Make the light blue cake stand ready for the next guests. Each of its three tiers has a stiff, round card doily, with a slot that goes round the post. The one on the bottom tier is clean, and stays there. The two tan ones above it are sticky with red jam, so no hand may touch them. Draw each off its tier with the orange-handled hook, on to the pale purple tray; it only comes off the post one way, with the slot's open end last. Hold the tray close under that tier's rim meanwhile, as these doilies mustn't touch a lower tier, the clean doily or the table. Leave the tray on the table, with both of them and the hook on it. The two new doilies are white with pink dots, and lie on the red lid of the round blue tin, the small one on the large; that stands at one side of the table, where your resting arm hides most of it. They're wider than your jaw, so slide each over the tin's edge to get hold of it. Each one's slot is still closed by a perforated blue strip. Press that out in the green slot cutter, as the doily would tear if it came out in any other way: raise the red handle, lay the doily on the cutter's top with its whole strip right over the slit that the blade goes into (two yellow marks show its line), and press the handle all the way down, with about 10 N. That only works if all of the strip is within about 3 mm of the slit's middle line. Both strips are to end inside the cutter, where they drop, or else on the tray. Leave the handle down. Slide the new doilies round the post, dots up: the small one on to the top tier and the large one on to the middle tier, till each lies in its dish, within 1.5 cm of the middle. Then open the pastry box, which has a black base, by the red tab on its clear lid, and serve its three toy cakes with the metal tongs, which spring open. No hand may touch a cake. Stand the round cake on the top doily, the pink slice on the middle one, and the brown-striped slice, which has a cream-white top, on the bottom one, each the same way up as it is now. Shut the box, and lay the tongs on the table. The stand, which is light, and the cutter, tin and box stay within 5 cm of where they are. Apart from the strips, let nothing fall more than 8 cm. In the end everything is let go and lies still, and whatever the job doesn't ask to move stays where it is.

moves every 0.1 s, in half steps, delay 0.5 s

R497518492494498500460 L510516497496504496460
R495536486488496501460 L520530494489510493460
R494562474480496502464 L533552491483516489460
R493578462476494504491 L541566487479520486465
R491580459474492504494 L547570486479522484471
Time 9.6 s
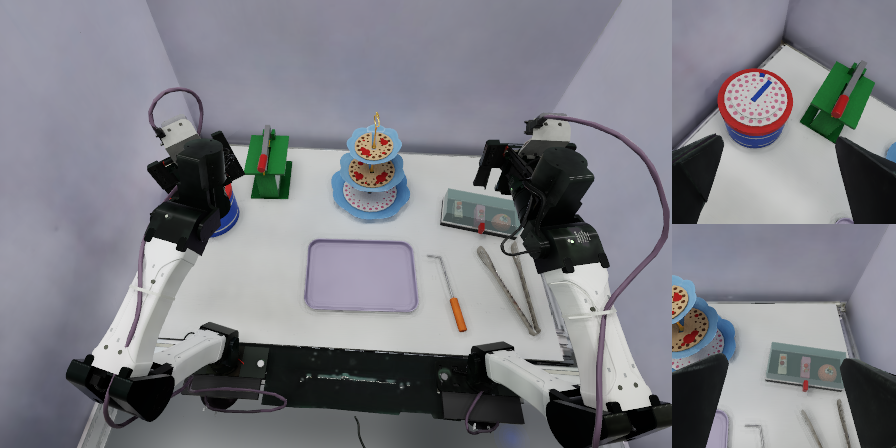C556 R593625374515514598599496486093 L435638379458525587587486547093

R491584457474492506500 L553570484479524484485
R489584459474492506500 L555568484481524483500
R489590457474492506500 L557568482481524481500
R492564469480494506500 L543548485487518485500
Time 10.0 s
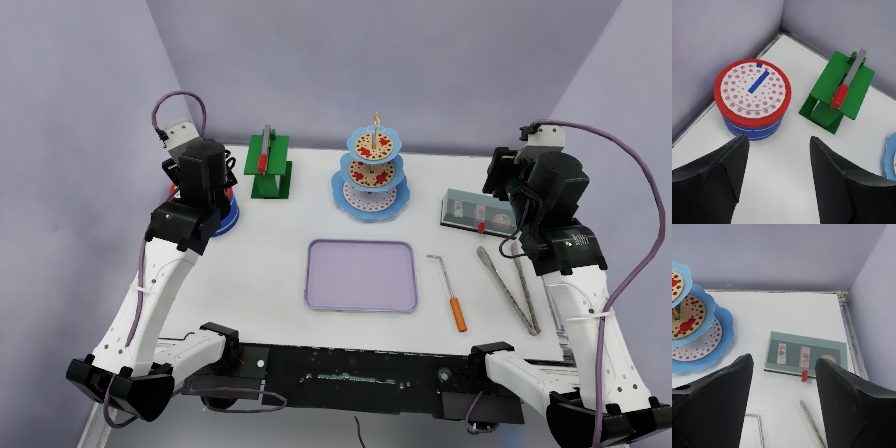C556 R593631372514520597599495486049 L436642378461530587589486544043

R492562469480494506500 L541546487487518485500
R491564467480494506500 L545548486485520485500
R489582461476494506500 L551560486483524483500
R492564469482494505500 L543546489487520487500
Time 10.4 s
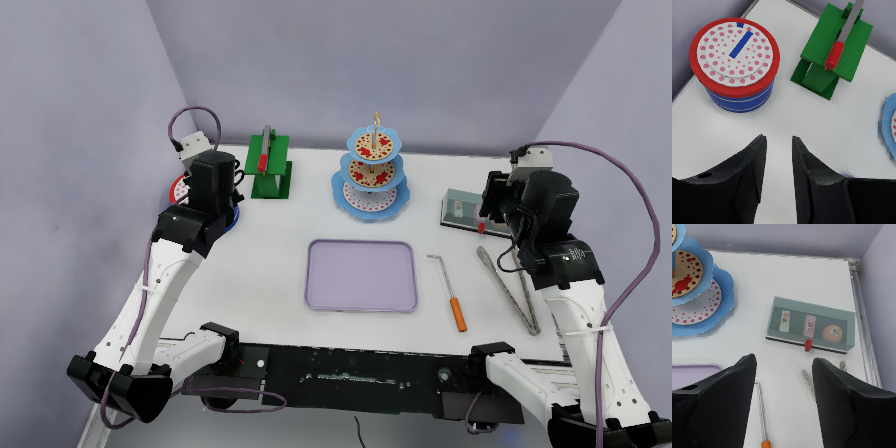C556 R592646365511534593599494491046 L444655376474544586592485536021

R492562469482494505500 L545548488487520487500
R492564469481494508500 L547546488487520487500
R489580461476494506500 L553558488483524485500
R490560469480496506500 L543542491489518487500
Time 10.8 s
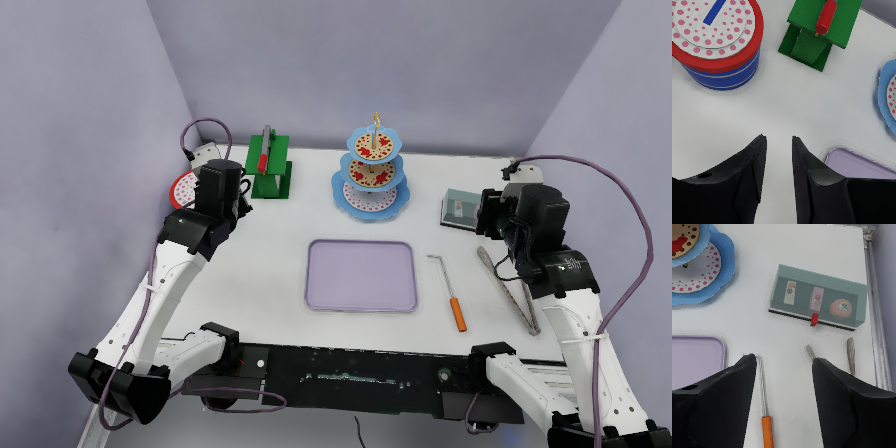C556 R592654361508542590600494494046 L448662375482551584594482531021

R490562469480494506500 L546542492489518487500
R490564469482494505500 L548546496487520485500
R489580461478494506500 L556556496485522483500
R492564469482494505500 L546542500489518485500
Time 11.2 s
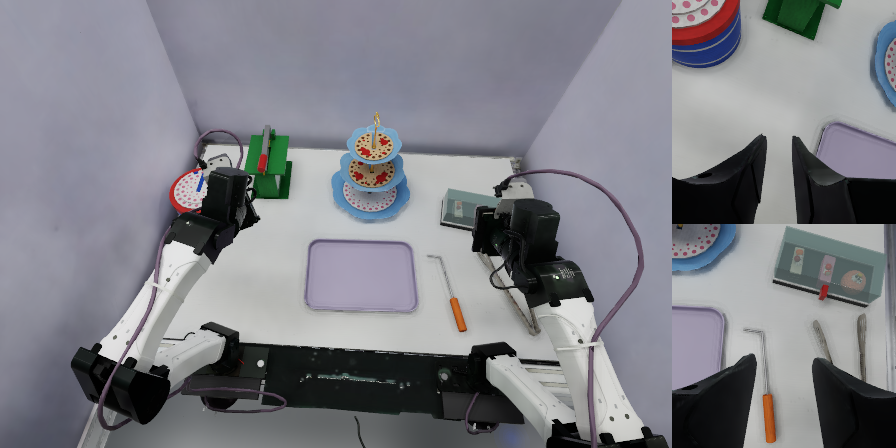C556 R591665357506551586600494496046 L453670373492559580595480524021

R492560471482494505500 L546540500491518485500
R492562471482494505500 L550538502493520483500
R491580463476494504500 L556552502489522483500
R492562471482494503500 L548540502493518487500
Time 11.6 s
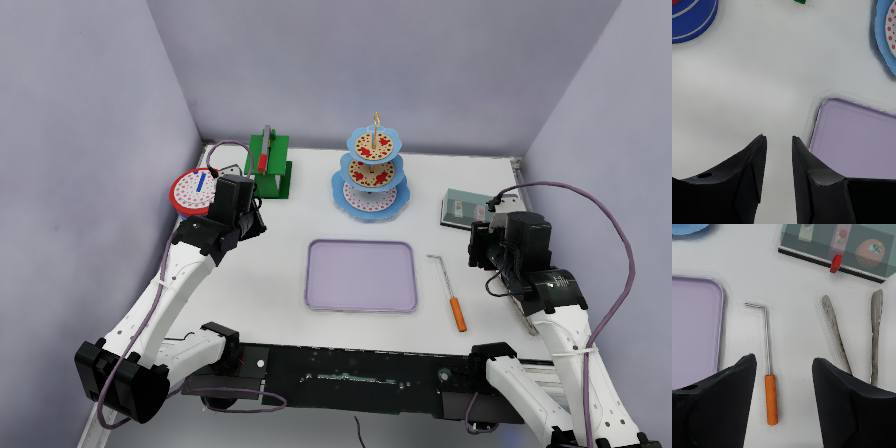C556 R591675352503559581600495499046 L458679370502567574596477518021

R492560471482494503500 L550538504493520485500
R492562471482494503500 L552538504493522483500
R491578465478492504500 L558550501488524481500
R492560473484494503500 L546540502493520487500
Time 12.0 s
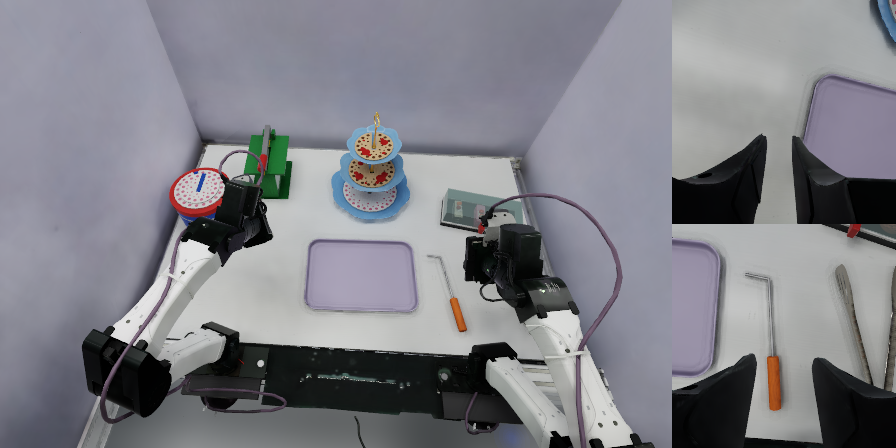C556 R590686347501567574600497501046 L463687368511573567596474513021

R494558472484494503500 L548540500493520485500
R494558472484492501500 L552540502493522485500
R496572468480494502500 L558552499491526483500
R496552478486494501500 L546540498493522487500
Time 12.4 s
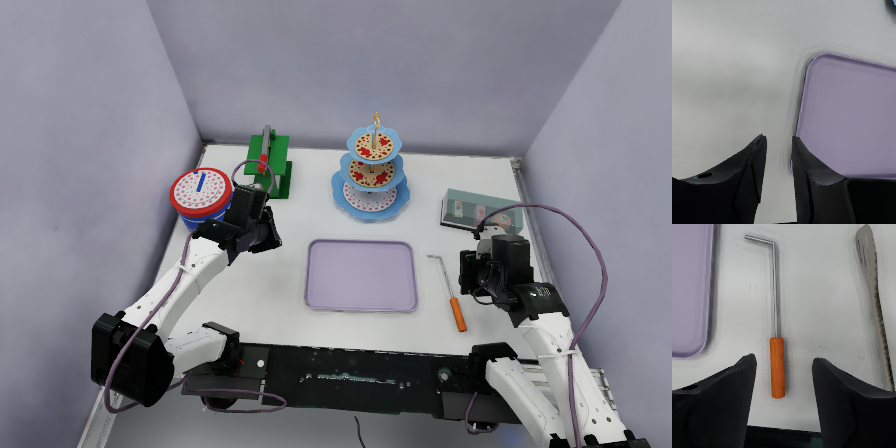C556 R590697343499575567600498503046 L468695367520578560595469508021

R497534488492494501500 L540536497493520489500
R496518498498494502500 L536528499495518490500
R496516498498494502500 L534536497493518492500
R496516498 L530538494492516495500
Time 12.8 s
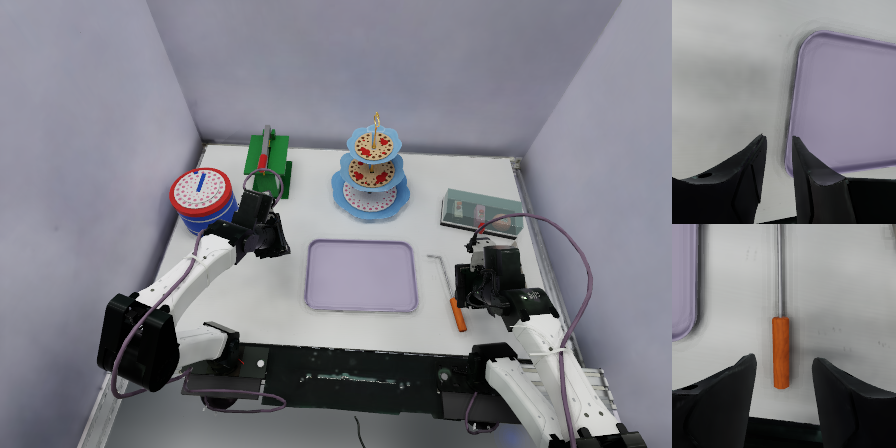C556 R589709336498583556600500505046 L474705366529582549593464504021

R496512498498496500500 L526530494496514494500
R496510500 L524520498498514494500
R496506500 L520516498500512494500
R498504502 L520516498500512494500
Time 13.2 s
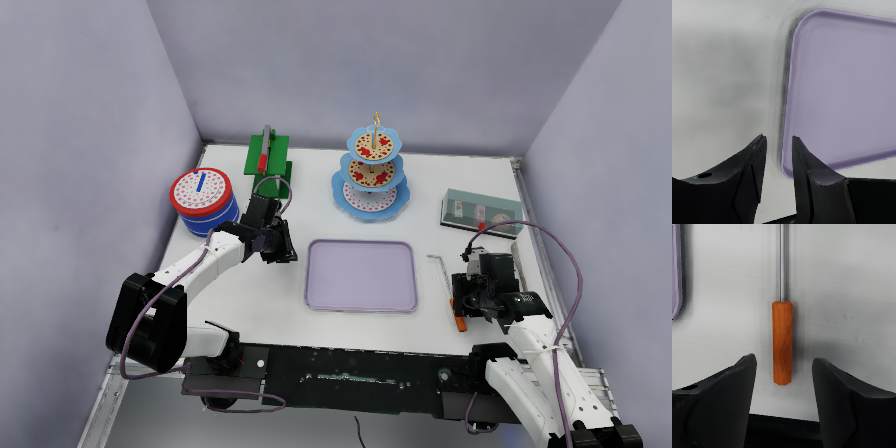C556 R590714334497585552600500505046 L477711365534584543592461501021

R498504502 L518516497498510496500
R496502504 L518516497498510496500
R496502504 L518516497498510496500
R498502502 L516510499500510496500
